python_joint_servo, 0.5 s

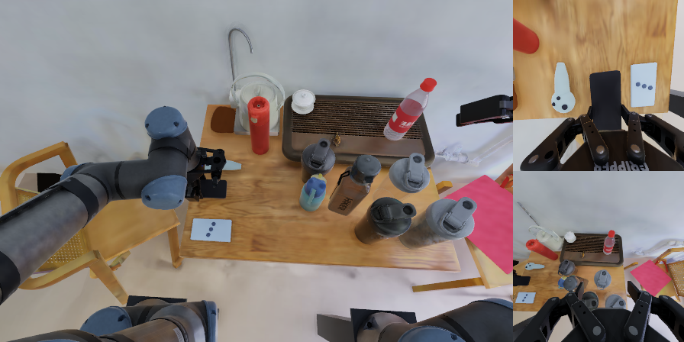R joints -71 -53 -112 -78 81 15, 370 -355 422, 47 0 -88, 3 -100 2, 87. L joints -83 -86 -134 -50 90 97, 382 211 72, -1 0 -100, -100 1 1, 60. Camera 81 -1 769, 46 6 -88, 5 -100 -4
right.servo_j([-1.236, -0.923, -1.957, -1.366, 1.419, 0.262])
right.gripper.move(0.087)
left.servo_j([-1.456, -1.506, -2.343, -0.865, 1.578, 1.687])
left.gripper.move(0.060)

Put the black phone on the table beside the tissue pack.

left.servo_j([-1.534, -1.584, -2.358, -0.773, 1.578, 1.609])
left.gripper.move(0.020)
